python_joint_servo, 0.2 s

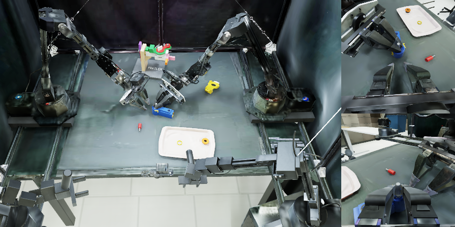R joints -21 34 29 -68 -63 24, -3 18 47, -61 75 -26, 78 63 0, 8. L joints 18 15 48 71 -34 -35, 16 73 30, -34 -68 -65, -90 44 2, 28. Camera -883 -16 1017, 65 -2 -76, -2 -100 0
right.servo_j([-0.373, 0.596, 0.514, -1.195, -1.108, 0.424])
right.gripper.move(0.008)
left.servo_j([0.314, 0.257, 0.845, 1.235, -0.597, -0.612])
left.gripper.move(0.028)

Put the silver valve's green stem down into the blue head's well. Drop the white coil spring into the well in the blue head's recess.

right.servo_j([-0.372, 0.608, 0.508, -1.189, -1.113, 0.416])
right.gripper.move(0.000)
left.gripper.move(0.029)
